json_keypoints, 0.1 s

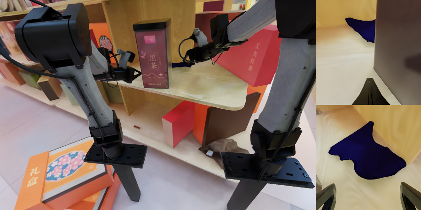R 446 -29 80, 62 62 -49, 70 -72 -2, 80. L 360 224 46, 77 -55 -32, -58 -82 0, 0. Camera -256 -3 319, 78 19 -59, 17 -98 -9
{"right": {"points": [371.9, -102.6, 138.2, 411.4, 7.1, 80.7, 480.9, -64.5, 78.7]}, "left": {"points": [266.9, 289.1, 84.3, 354.0, 215.4, 46.0, 365.6, 231.7, 46.0]}}

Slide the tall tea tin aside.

{"right": {"points": [337.1, -120.2, 139.6, 369.3, -1.7, 86.3, 453.8, -84.3, 84.9]}, "left": {"points": [266.9, 289.2, 84.4, 354.1, 215.5, 46.2, 365.6, 231.8, 46.3]}}
